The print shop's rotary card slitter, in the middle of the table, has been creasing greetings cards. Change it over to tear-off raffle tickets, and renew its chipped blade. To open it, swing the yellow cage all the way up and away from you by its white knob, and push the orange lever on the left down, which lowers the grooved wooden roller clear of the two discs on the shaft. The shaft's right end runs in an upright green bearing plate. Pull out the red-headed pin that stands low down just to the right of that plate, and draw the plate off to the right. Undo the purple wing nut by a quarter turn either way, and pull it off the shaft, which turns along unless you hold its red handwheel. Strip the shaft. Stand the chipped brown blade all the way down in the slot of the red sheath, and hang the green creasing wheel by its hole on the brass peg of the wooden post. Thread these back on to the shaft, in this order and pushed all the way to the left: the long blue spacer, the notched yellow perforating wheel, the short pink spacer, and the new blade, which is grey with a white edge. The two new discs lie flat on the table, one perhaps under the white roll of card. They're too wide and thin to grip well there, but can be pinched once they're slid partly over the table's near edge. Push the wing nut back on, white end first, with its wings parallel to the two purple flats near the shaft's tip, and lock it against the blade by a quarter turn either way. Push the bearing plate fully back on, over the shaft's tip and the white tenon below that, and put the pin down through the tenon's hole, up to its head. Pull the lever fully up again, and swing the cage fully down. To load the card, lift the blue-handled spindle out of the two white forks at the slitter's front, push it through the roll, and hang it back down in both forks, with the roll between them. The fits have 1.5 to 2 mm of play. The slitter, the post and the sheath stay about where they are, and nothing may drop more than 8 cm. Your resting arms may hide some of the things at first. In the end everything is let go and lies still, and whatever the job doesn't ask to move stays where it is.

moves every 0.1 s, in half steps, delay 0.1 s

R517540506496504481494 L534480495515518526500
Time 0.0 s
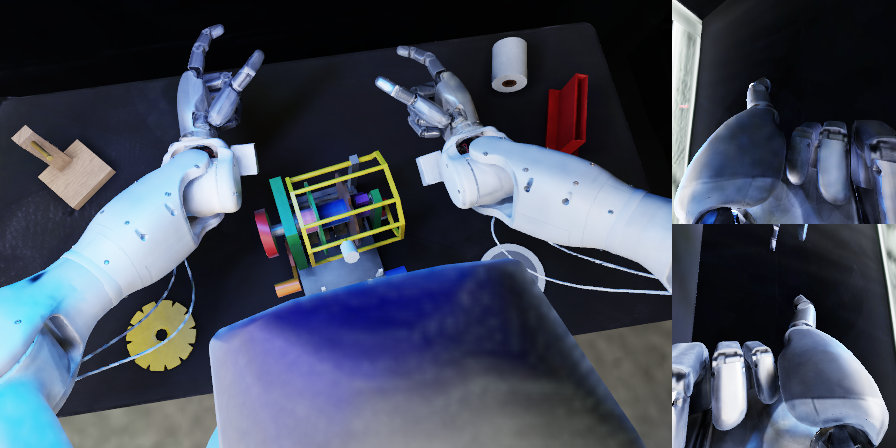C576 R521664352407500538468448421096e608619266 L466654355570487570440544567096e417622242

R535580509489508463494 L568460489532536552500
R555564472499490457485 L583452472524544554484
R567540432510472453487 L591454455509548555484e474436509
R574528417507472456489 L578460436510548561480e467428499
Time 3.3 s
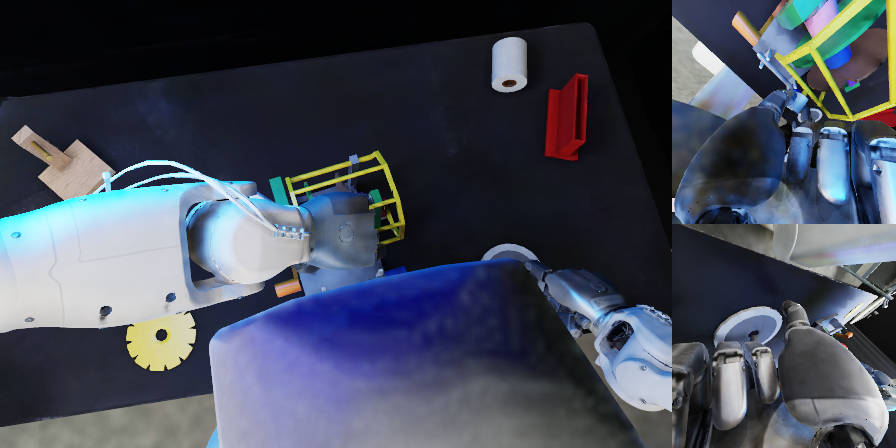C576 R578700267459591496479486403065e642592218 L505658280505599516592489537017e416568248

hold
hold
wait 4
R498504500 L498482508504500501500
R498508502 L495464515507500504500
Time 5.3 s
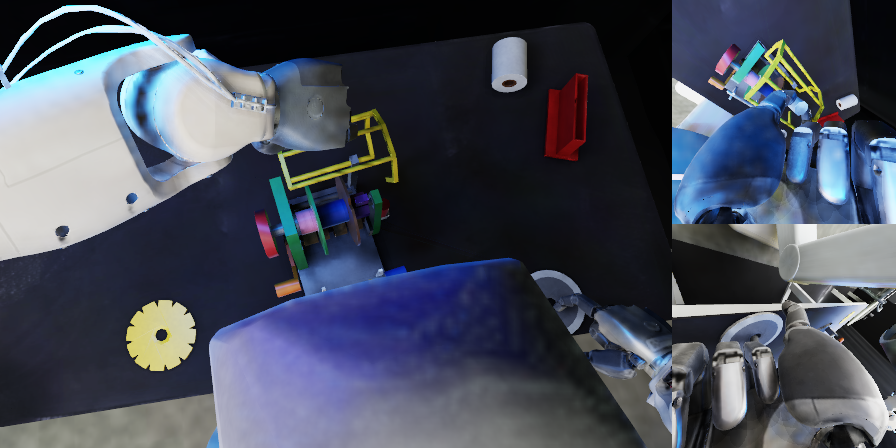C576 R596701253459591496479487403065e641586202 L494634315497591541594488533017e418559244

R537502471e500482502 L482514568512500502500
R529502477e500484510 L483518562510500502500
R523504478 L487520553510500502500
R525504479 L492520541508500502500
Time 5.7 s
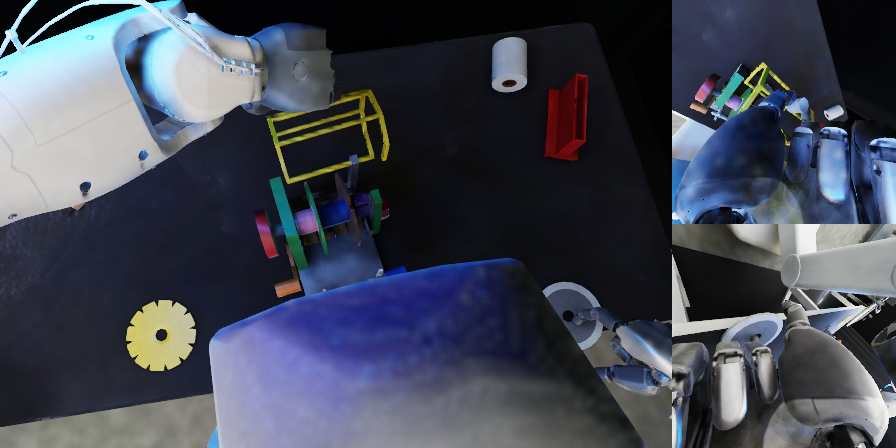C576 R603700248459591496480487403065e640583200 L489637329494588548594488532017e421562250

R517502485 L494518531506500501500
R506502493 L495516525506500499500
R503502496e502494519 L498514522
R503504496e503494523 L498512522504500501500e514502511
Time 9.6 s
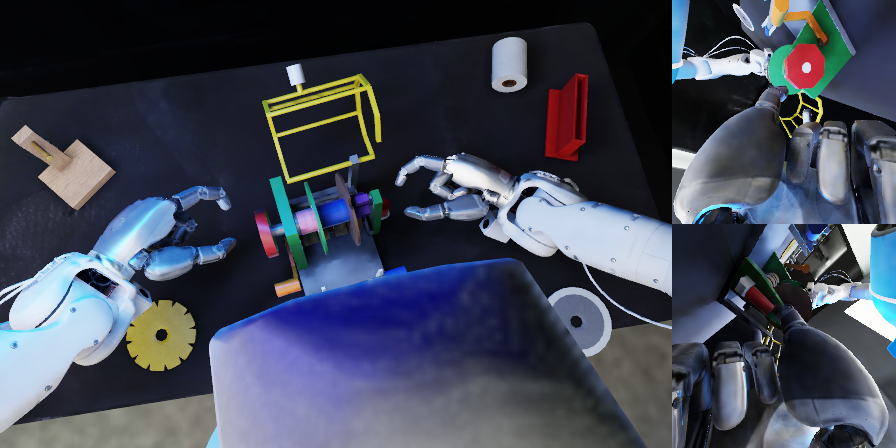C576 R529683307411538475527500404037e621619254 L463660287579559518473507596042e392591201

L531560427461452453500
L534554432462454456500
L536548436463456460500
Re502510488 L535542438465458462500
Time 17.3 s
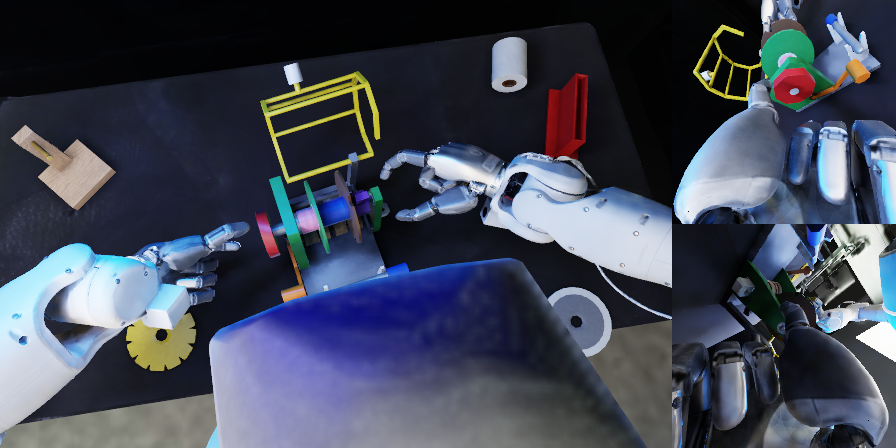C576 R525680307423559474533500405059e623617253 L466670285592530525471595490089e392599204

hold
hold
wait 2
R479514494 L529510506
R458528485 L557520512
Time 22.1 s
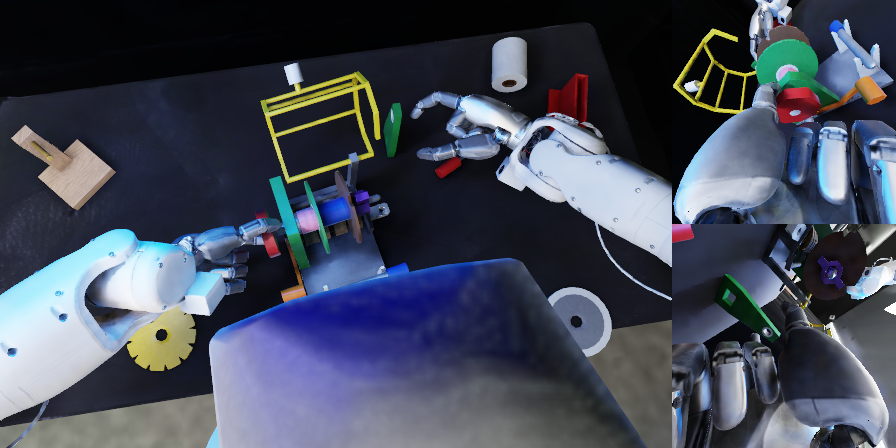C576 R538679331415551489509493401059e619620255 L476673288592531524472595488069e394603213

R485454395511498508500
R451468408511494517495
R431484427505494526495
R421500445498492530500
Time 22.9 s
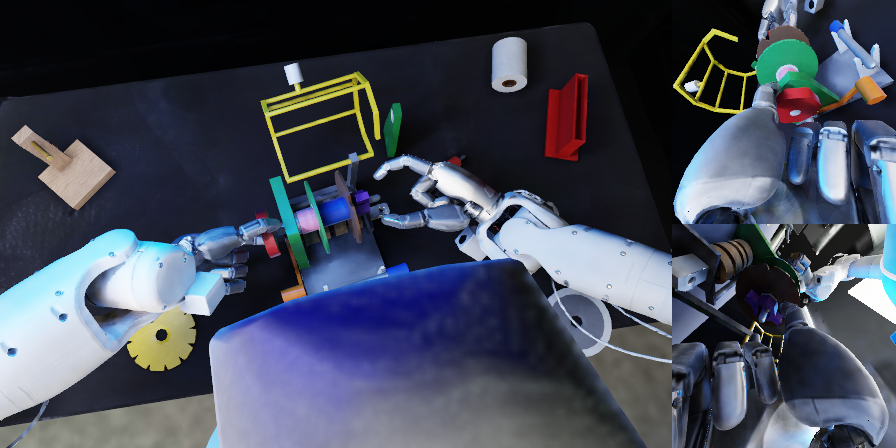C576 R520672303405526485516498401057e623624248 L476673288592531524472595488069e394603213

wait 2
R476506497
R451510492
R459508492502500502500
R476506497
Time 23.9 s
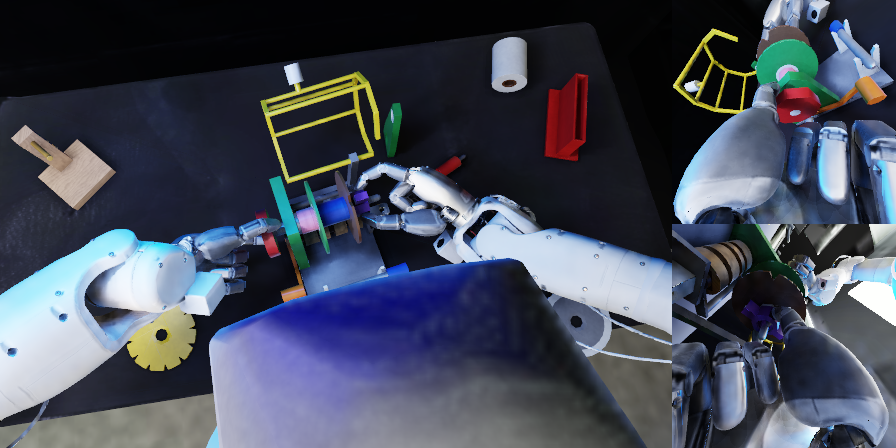C576 R512674302405526485515500401034e619627250 L476673288592531524472595488069e394603213

R500500500500500500470
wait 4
R500500500481500494490 L500502500517500506490
R500500500464500488490 L500504500534500511490
R502500500460500486490 L500506500536500513490
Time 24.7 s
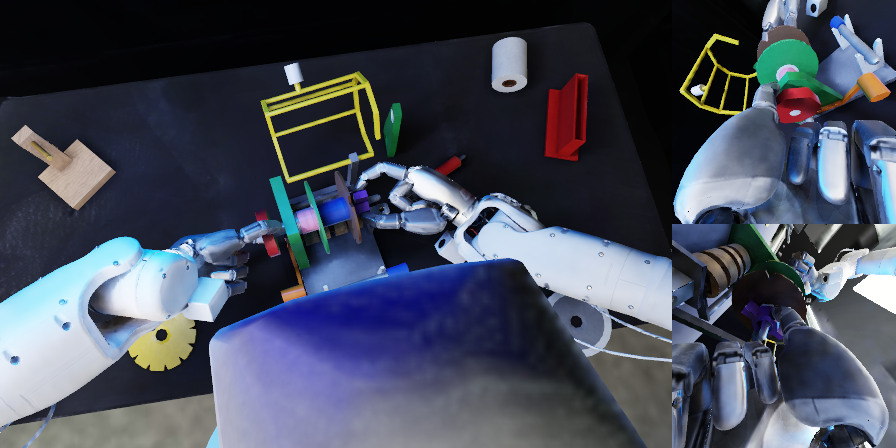C576 R512674302405527482515489402034e620626250 L476673288591531527469595497069e394603212

R502500500460500486490 L500506500536500513490
R500500500460500486490 L498506500536498513490
R500500498460498486490 L498504500538498514490
R502500498460500486490 L498506500538500514490
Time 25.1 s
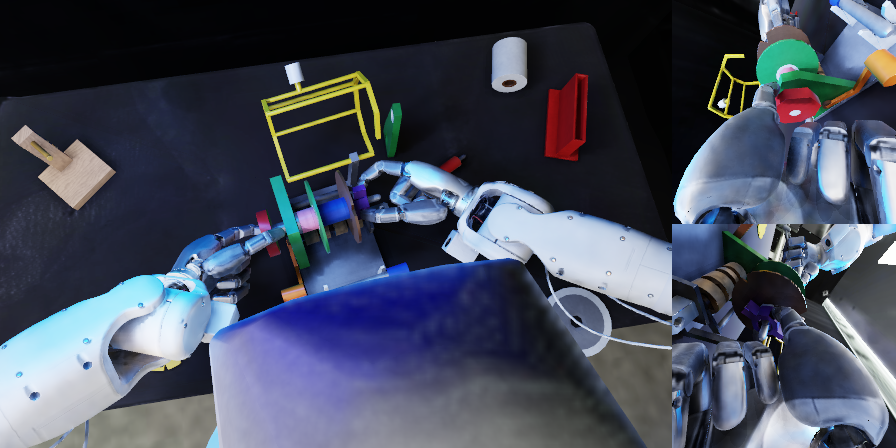C576 R512674302408530473512458410034e622621252 L476674288588531537459588524069e394604209

R500500498458500485490 L498506502536500513490
R500500500458500485490 L500504502536500512490
R500500500460500486490 L500504502538500512490
R500500498479498492490 L500504500521500508490
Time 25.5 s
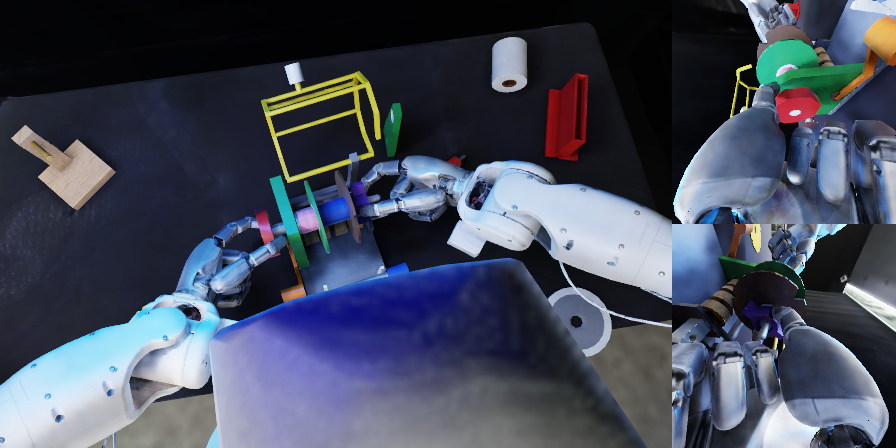C576 R512673302412529464506430429034e622619254 L476675288585527545451573548069e394607209

hold
hold
hold
R514502503
R525500507
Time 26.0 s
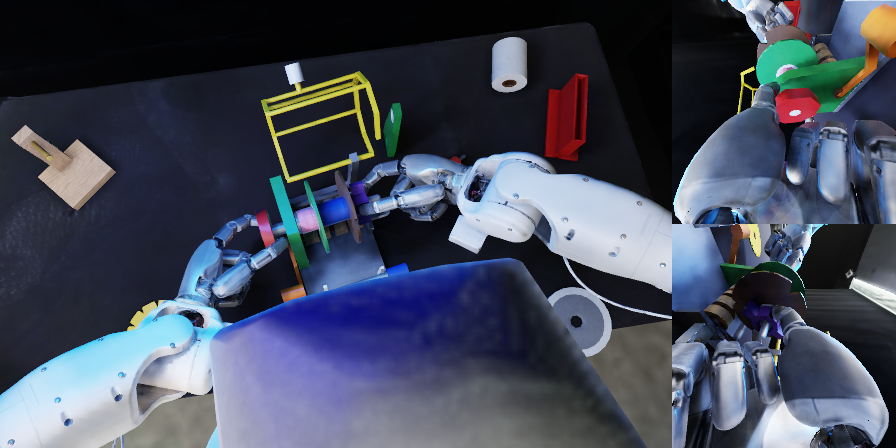C576 R512673302412529462505427432034e621618255 L476675288585526547450569552069e395609209

R542500515
R555500521
R561502521502500498490
R565502523505498497490
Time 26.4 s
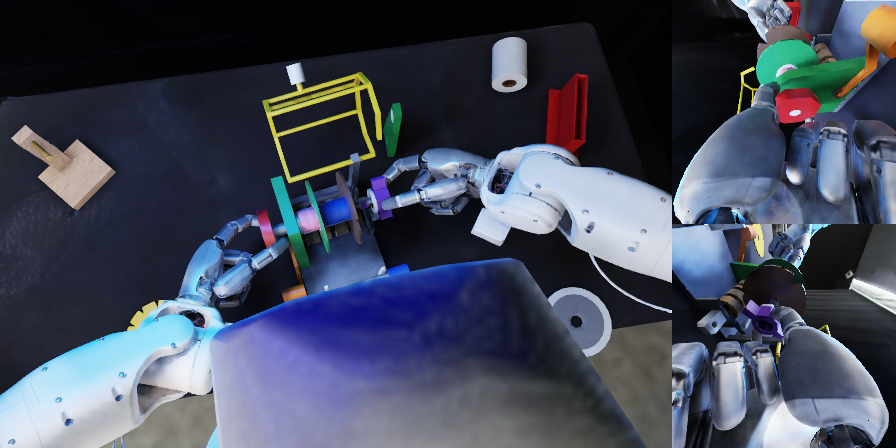C576 R522674305413530461505426433034e624615253 L476675288585526546450569552069e395609209

R572512525527482477490
R582522527550468457490
R584524527556464454490
R580524527554464454490
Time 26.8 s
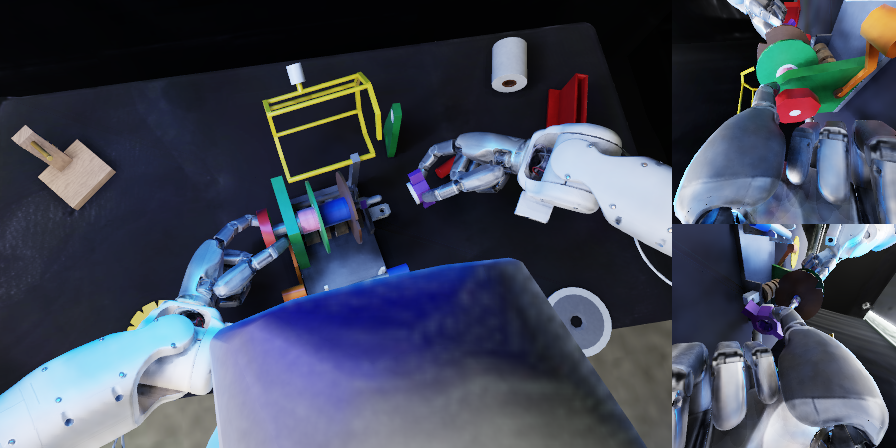C576 R539678311430559459504446416034e628610251 L476675288585526546450569552069e395609209

R580524527555466452490
R581524525554464454490
R581524525554464454490
R579524524556464454490
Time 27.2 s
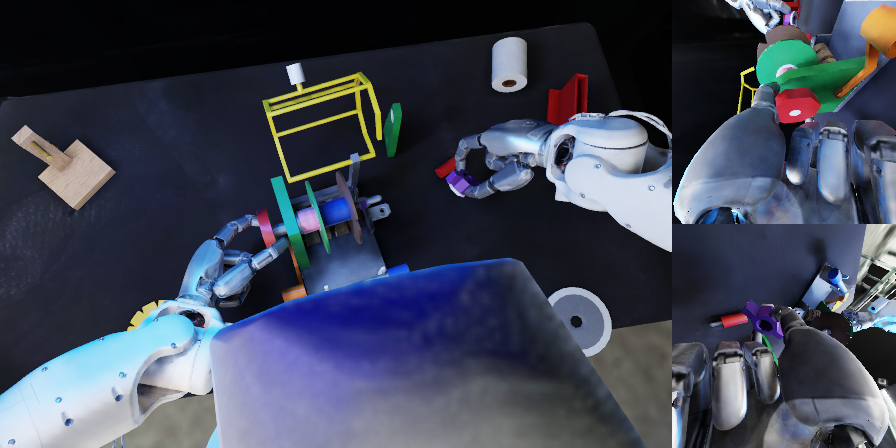C576 R557685316469593478516482403034e631605248 L476675288585526546450569552069e395609209

R579524524554464454490
R579526524555464452490
R565532520544470462490
R551540512532478472490
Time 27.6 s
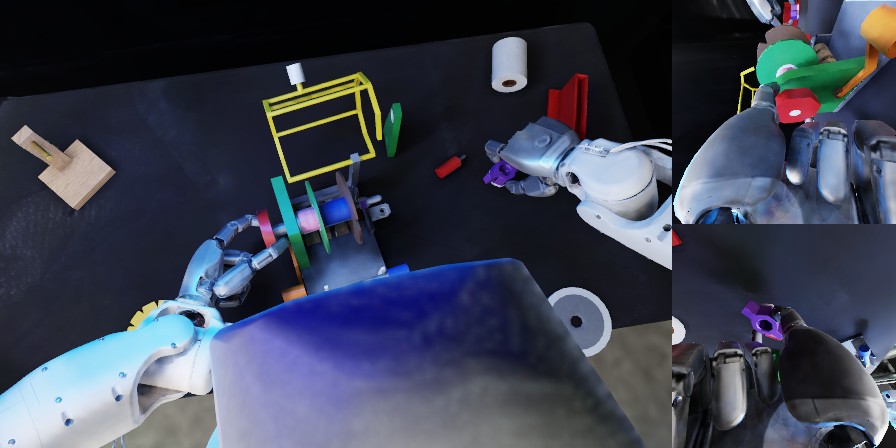C576 R575691322506599516542512410034e633603244 L476675288585526546450569552069e395609209

R525538507517488485490
R504532501
R498516500
hold
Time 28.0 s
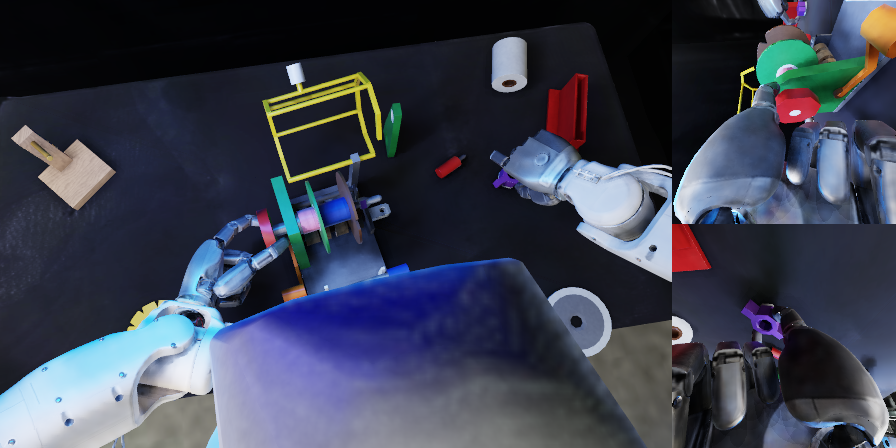C576 R580698323514595527550517415034e633604244 L476675288585526546450569552069e395609209

hold
hold
R500500500502500500526
R500500500502500500526
R500500500500500500519
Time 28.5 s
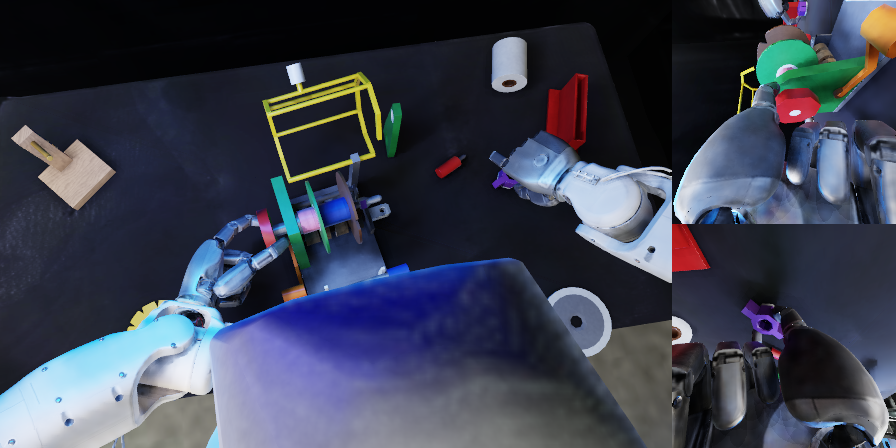C576 R580698323513595528550518415043e633604244 L476675288585526546450569552069e395609209

hold
hold
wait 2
R485468485490512508500
R469436471480522516500
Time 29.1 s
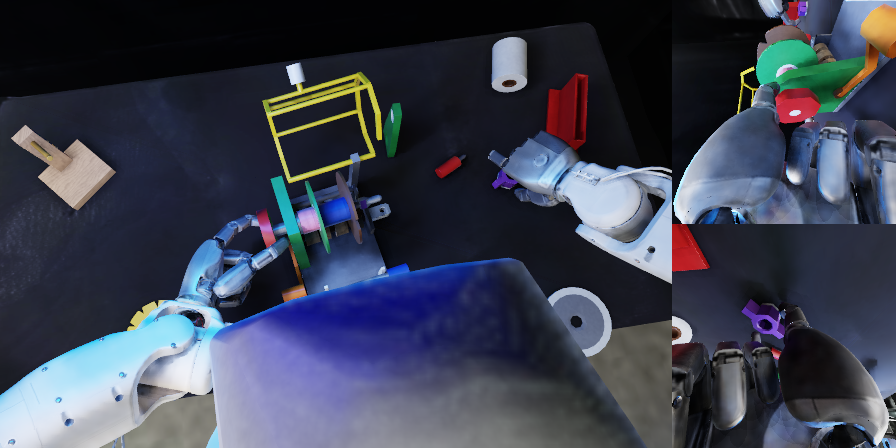C576 R579697322513596526548517414053e633604244 L476675288585526546450569552069e395609209

R461450470465536530500
R453474468451550541500
R450478467446548544500
R448478465446546546500
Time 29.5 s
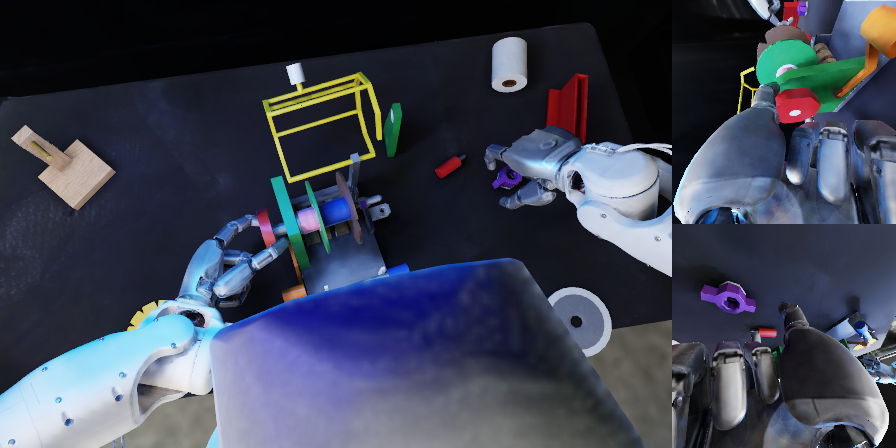C576 R569688314490599494517496402053e635602242 L476675288585526546450569552069e395609209

R452476466444544546500
R454476464442542545500
R454474464442542545500
R456472465444540546500
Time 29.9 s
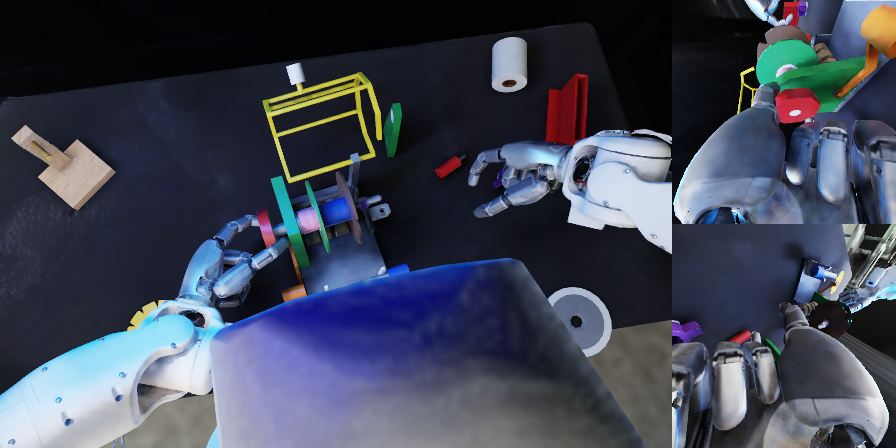C576 R558682306448577464493454412053e634602243 L476675288585526546450569552069e395609209

R458470465444540546500
R461470463441540547500
R462468466440542545491
R462468468438542542491
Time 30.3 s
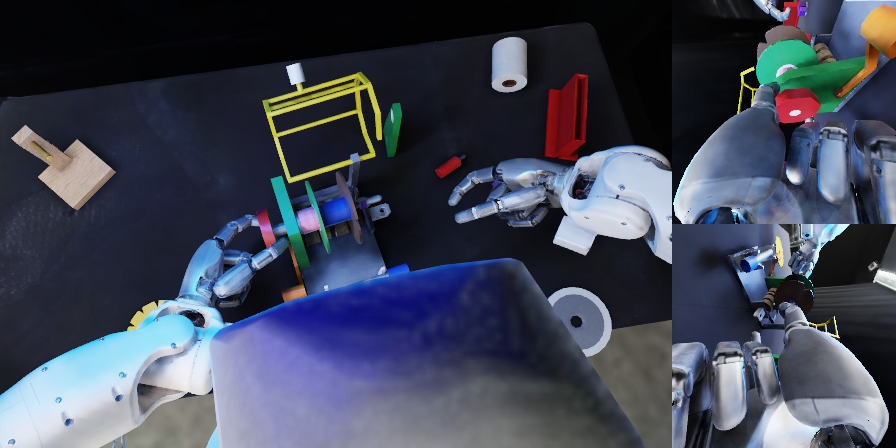C576 R548674299414533460494417444052e635603241 L476675288585526546450569552069e395609209

R462470468439540541492
R461472470437540538500
R463472472434540535493
R462472474432538533495
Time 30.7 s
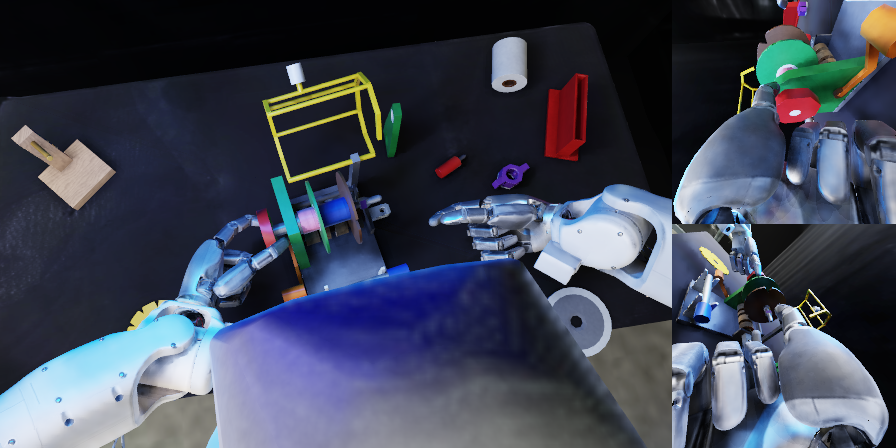C576 R539666293402488486513401490040e636604238 L476675288585526546450569552069e395609209

R460476477430536531493
R459478481428534530495
R458482485427532530494
R457484489425528529495
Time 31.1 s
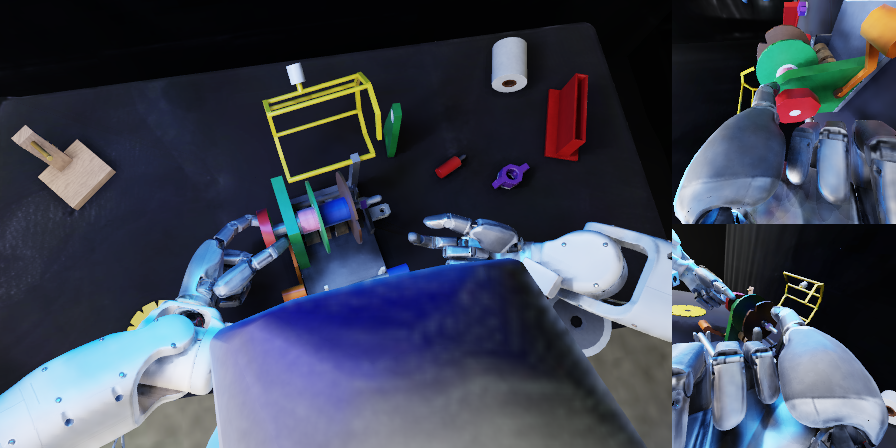C576 R530661289410467527541416535029e636605237 L476675288585526546450569552069e395609209

R455488493425526529500
R452490496425526529500
R449494502425528528500
R448500504425526528500
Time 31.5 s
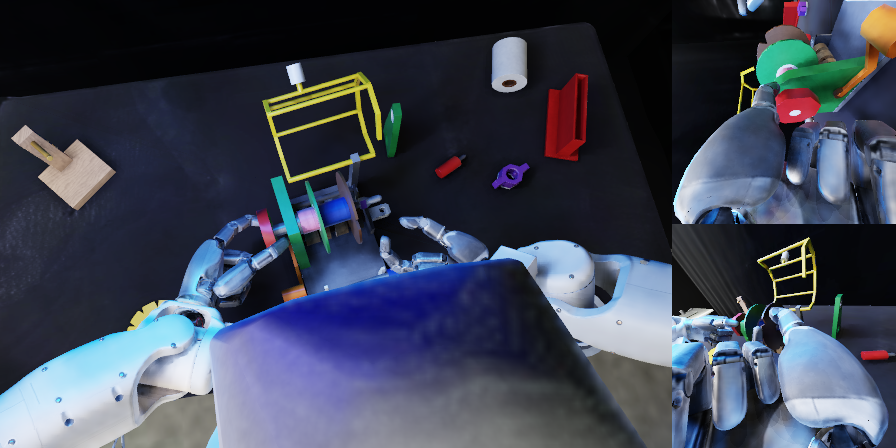C576 R520659288427476564567459561026e634610239 L476675288585526546450569552068e395609209

R446504505423524527500
R443506509423526527500e469538532
R466502505458514514500e481518523
R492498500493502503500
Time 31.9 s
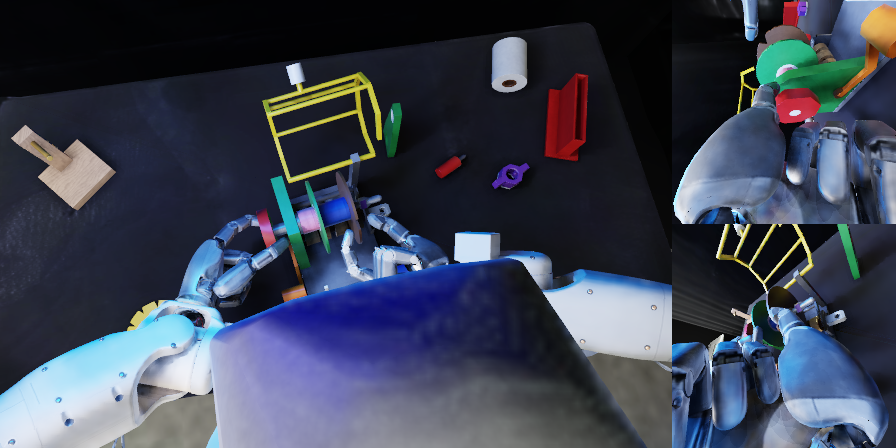C576 R510660289443504582582507556026e628618244 L476675288585526546450569552068e395609209

hold
hold
R495520515
R491538533502498500500
R491530523
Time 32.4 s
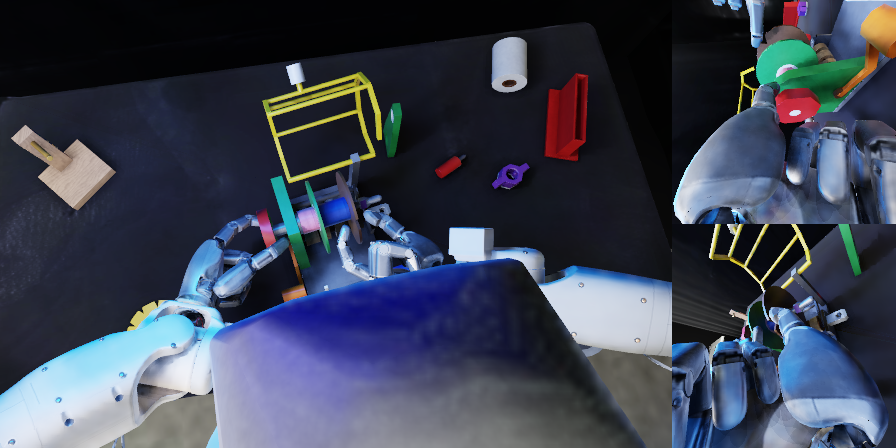C576 R509663292444505583583508556026e627619245 L476675288585526546450569552068e395609209

R493516513
R497508505500500500476
R498500500500500500476
hold
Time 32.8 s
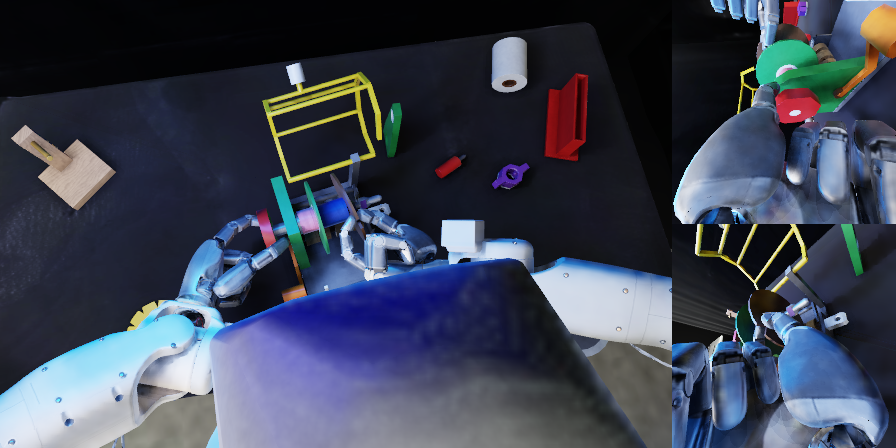C576 R508666295444505582582508556002e625622247 L476675288585526546450569552068e395609209

hold
hold
hold
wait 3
R519500506
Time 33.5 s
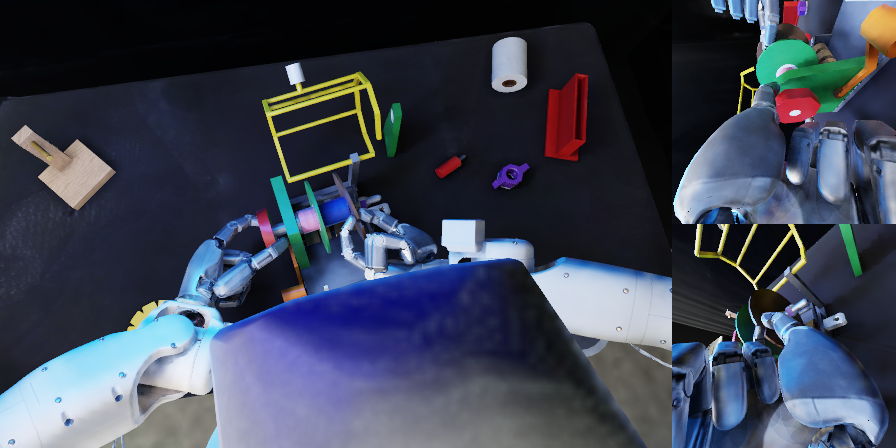C576 R508666295444505583583508556002e625621247 L476675288585526546450569552068e395609209

R542498515
R561498521
R572500525
R584496529498514498500
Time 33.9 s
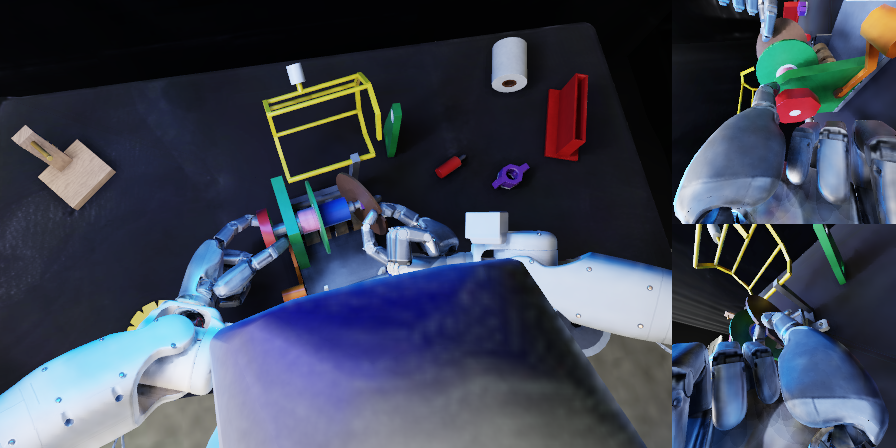C576 R517667298442506582582508557003e629617244 L477675287585526546451570552068e395609209

R594490538497530495500 L493500503
R500500500500500500500 L485502505500498502504
R500500500500500500500 L494500501
R535488517498514502500
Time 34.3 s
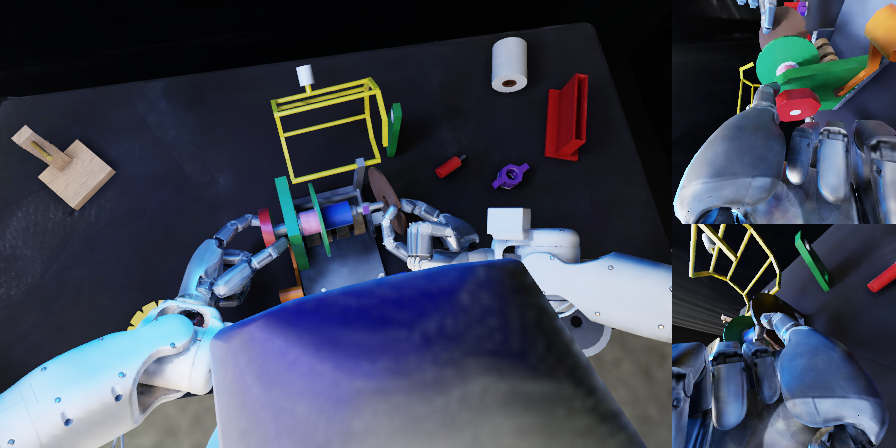C576 R524666300446507584584509553001e632613241 L476675288585526546450569552068e395609209

R520500510500506498500
hold
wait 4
R528496512499514496500
R554492523496528491500
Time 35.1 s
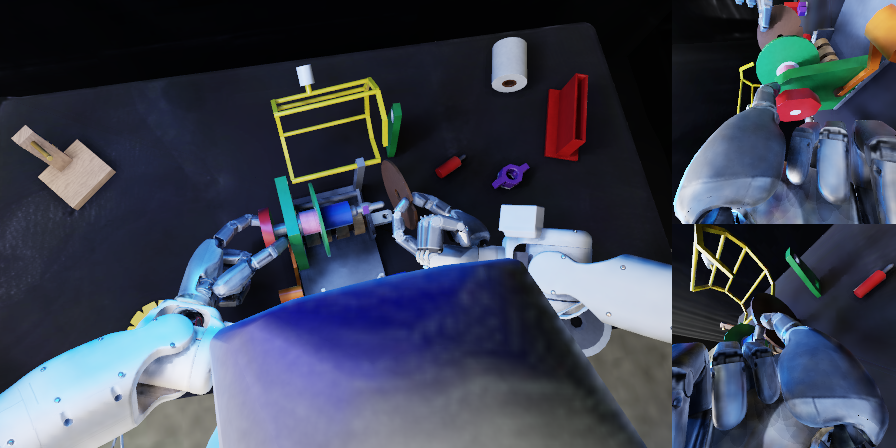C576 R529665302452507587588508548001e633611239 L476674288585527546450569552067e395609209

R571490531494536489500
R580488537496542489500
R590482549496540489500
R598476561497536487500
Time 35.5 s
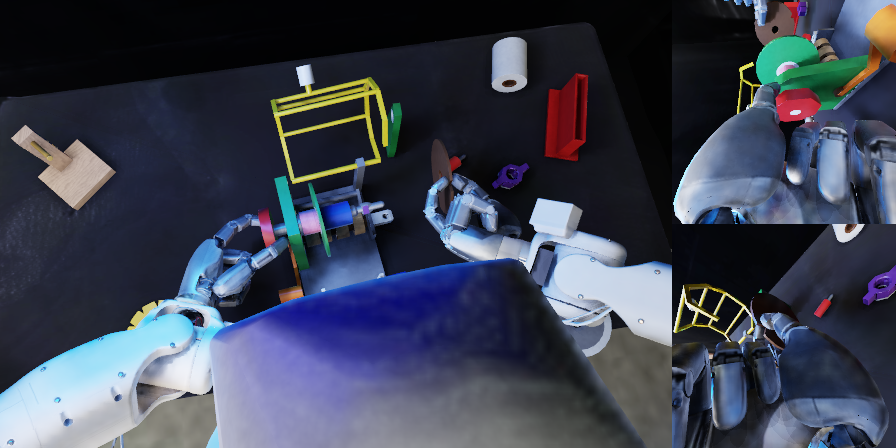C576 R545662309479514597598503521001e637604235 L476674288585527546450569552067e395609209

R598474569498530489500
R595474573500522492500
R595478573499514494500
R595480573498510498500
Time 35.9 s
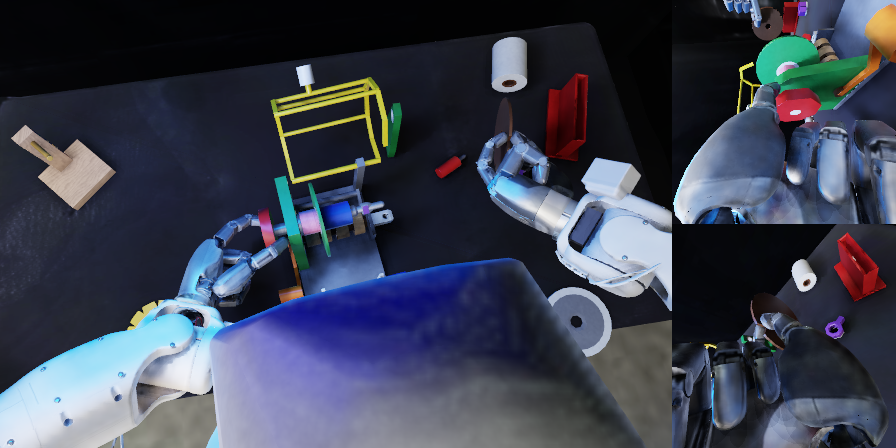C576 R566657325500516599600495501000e639598231 L476674288585527546450569552067e395609209

R598486571500506502500
R602492568499504506500
R605504556496504511500
R606514548495502515500
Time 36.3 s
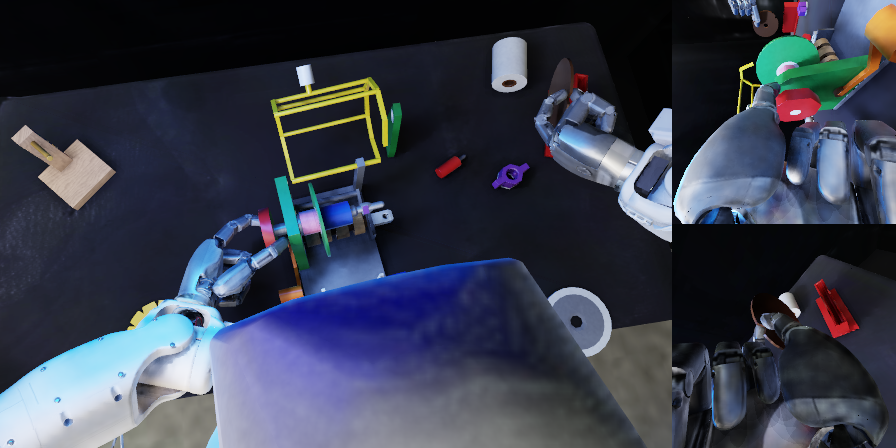C576 R589655340504518598600498496000e639596230 L476674288585527546450569552067e395609209

R593522533494502517500
R578524518494504519500
R540516506496504511500
R506504501
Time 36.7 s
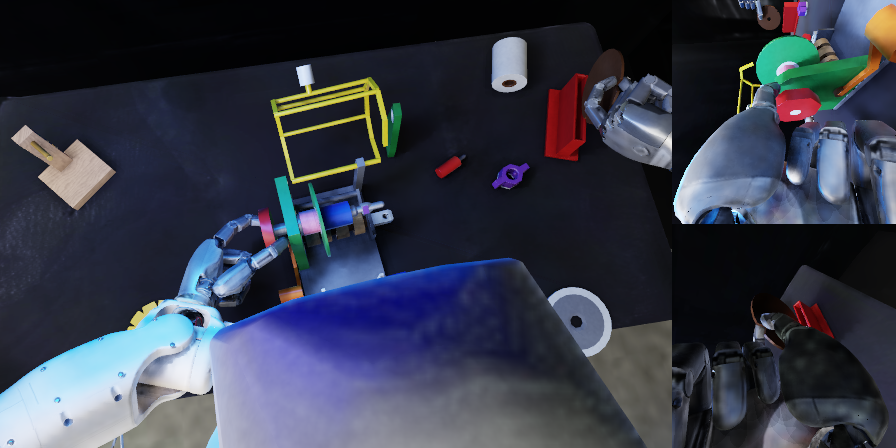C576 R607659346504522597599510493000e639598232 L476674288585527546450569552067e395609209

hold
hold
hold
R503510505500502498500
R504522511499502496500
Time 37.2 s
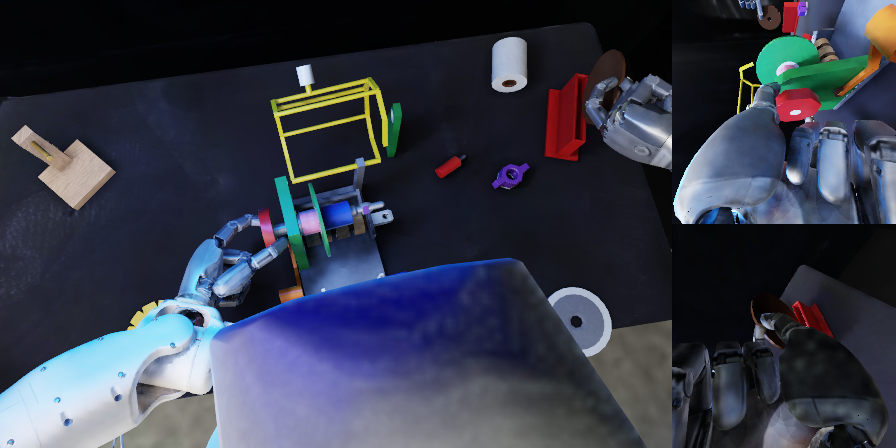C576 R608660346505522597599511493000e638598233 L476674288585527546450569552067e395609209

R501522506
R498516502
R500514500
R500514500
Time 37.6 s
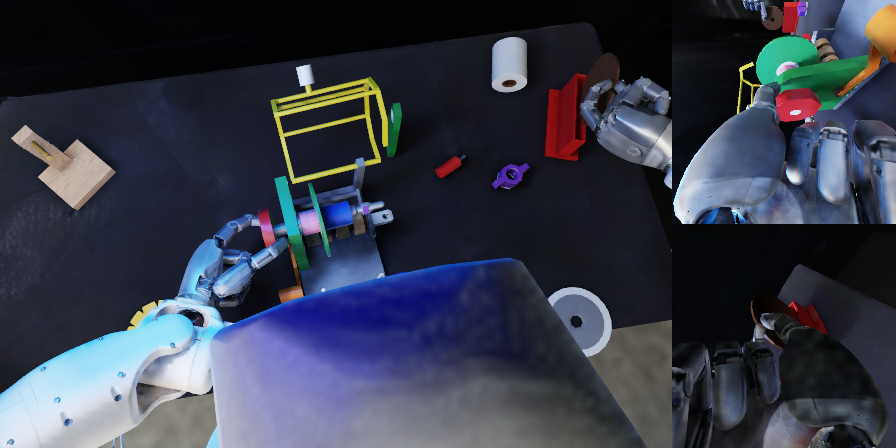C576 R608664347506523597599509492000e638600234 L476674288585527546450569552067e395609209

R500508500
hold
hold
hold
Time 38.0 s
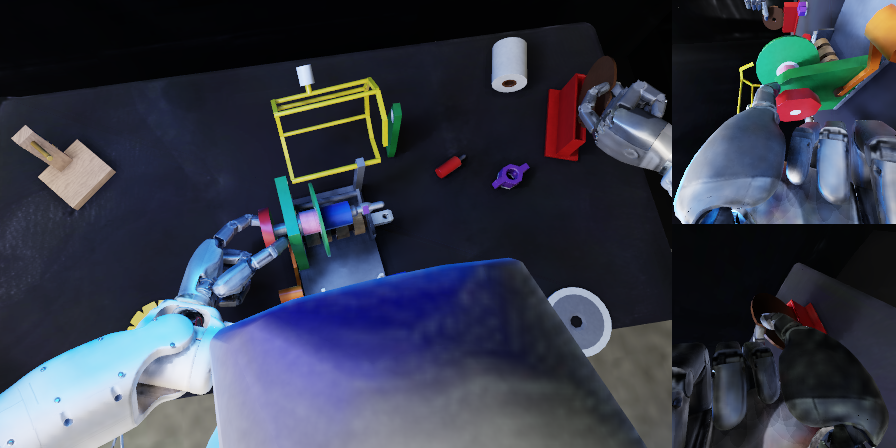C576 R608666347506523597599509492000e637602235 L476674288585527546450569552067e395609209

R500518500
R498536502502502500500
R496548499
R498552500
R498542500
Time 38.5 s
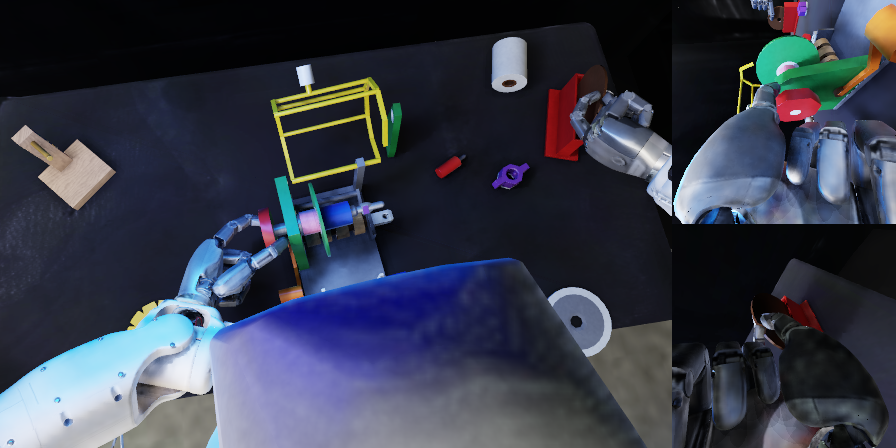C576 R608674347507522597599509491000e636605237 L476674288585527546450569552067e395609209

R498528500
R500514500e497520495
Re500514492
R500504498
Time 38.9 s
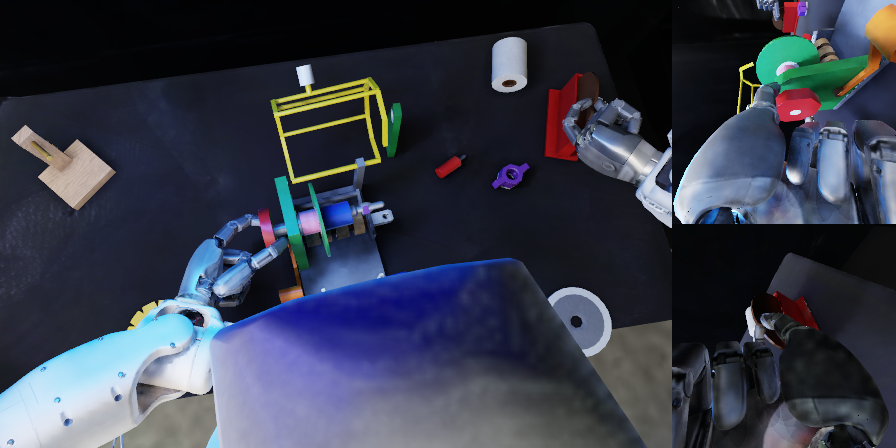C576 R608679348507522597599509491000e634609238 L476674288585527546450569552067e395609209

hold
hold
hold
hold
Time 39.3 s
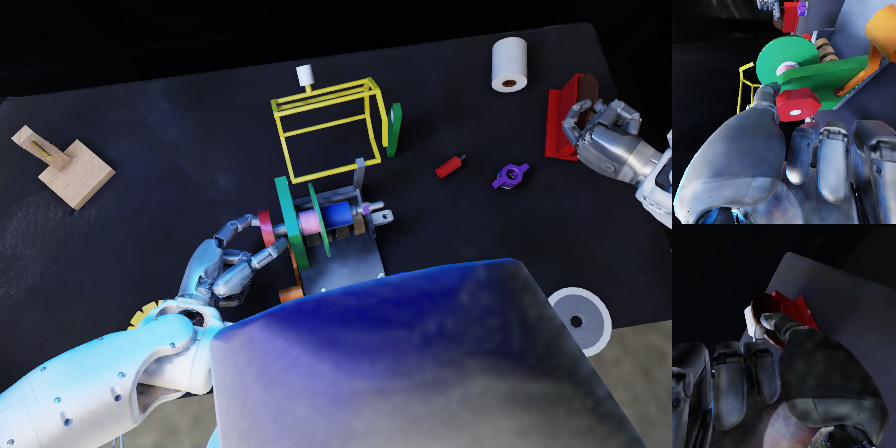C576 R608679348507522597599509491000e634610238 L476674288585527546450569552067e395609209

hold
R498500500500500500524
R498500500500500500524
R500500500500500500514
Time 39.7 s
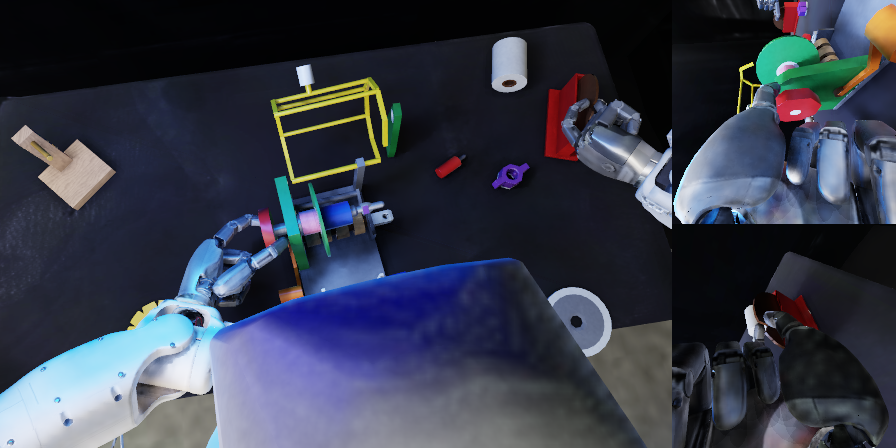C576 R608679348506522597599509491014e634610238 L476674288585527546450569552067e395609209

hold
hold
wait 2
R490476471503498495500
R481450443506496491500
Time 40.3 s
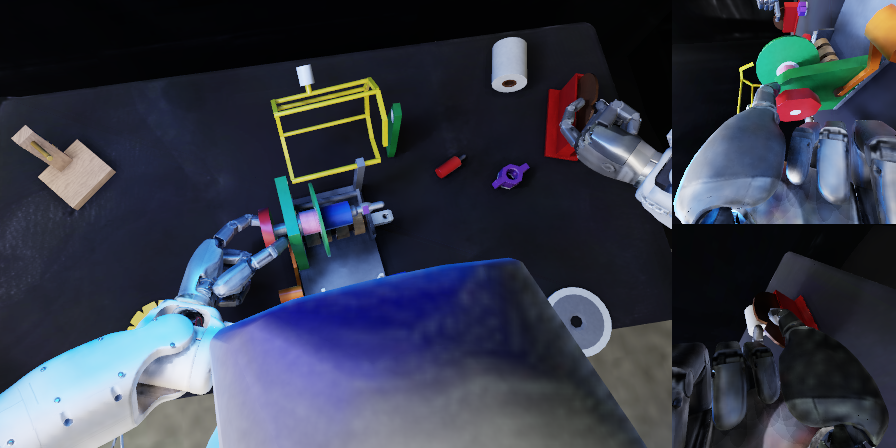C576 R607678346506521598599509492022e635609237 L476674288585527546450569552067e395609209

R450462437523486468500
R414482440542474445500
R404482442551466449500
R409476445554462454500
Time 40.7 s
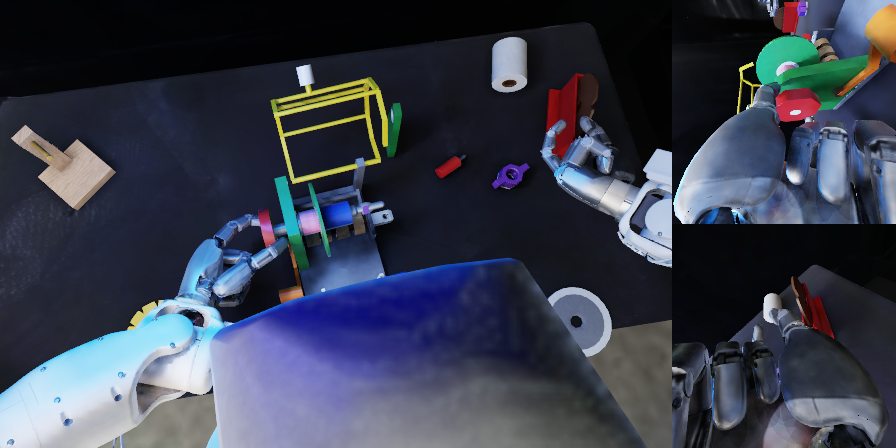C576 R593670333494497600598480506022e638601231 L476674288585527546450569552067e395609209

R415474446557458461500
R419470447558456467500
R423468449557454469500
R428466453557452469500
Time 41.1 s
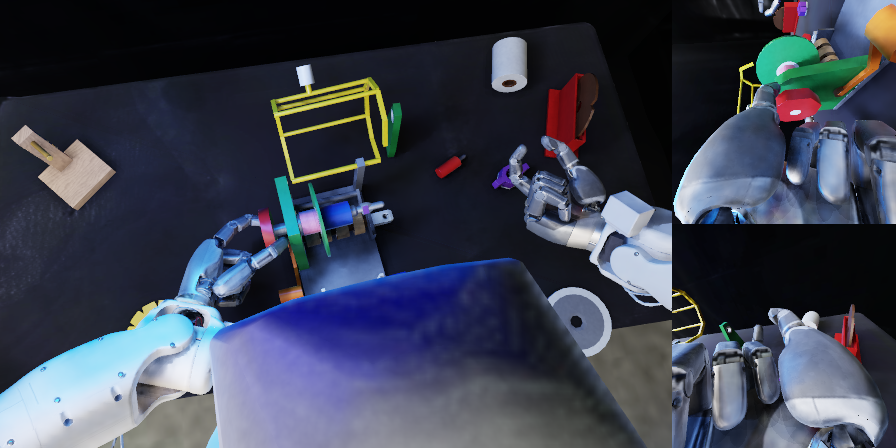C576 R574664321456462582582446519022e638603232 L476674288585527546450569552067e395609209

R432464455557450469506
R433466458557452471506
R435466460557452469506
R438466463559454469500
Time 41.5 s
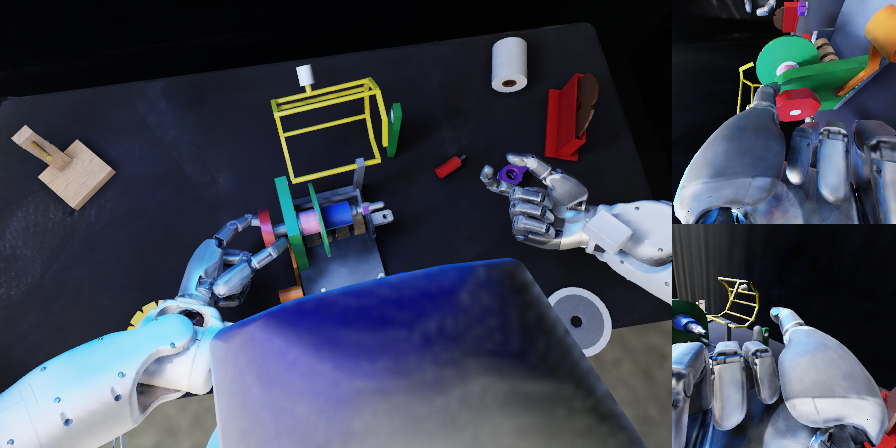C576 R558656311421451537558420516027e637605234 L476674288585527546450569552067e395609209

R440466465561456470506
R437468467562458468505
R439470469564460468506
R442474472566462469505
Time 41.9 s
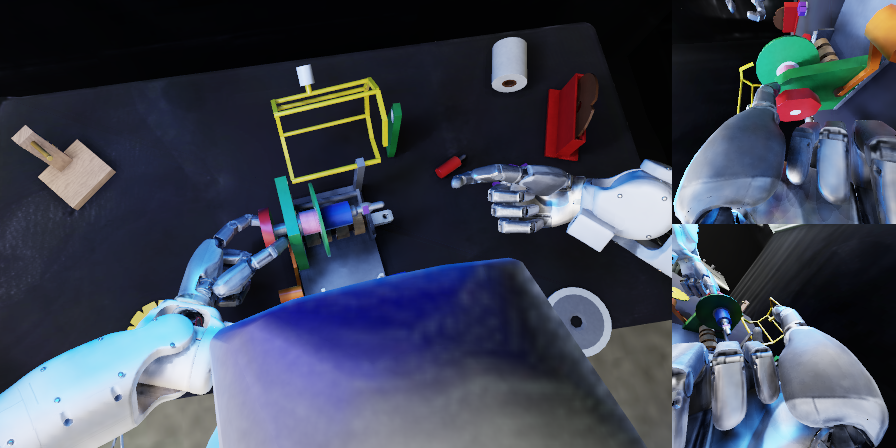C576 R544649303406468486534407489034e636605237 L476674288585527546450569552067e395609209

R444480474568464469507
R444484476568466469505
R445490481569470471506
R444494484571470472505
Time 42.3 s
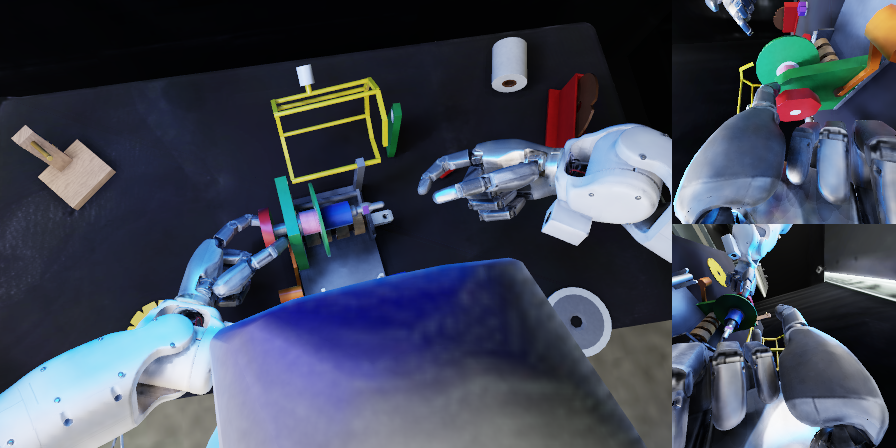C576 R531646296412509453520417448042e634605241 L476674288585527546450569552067e395609209

R446502487569470471506
R445508491571472472505
R445522497572472470500
R445532501570472469500e468506548
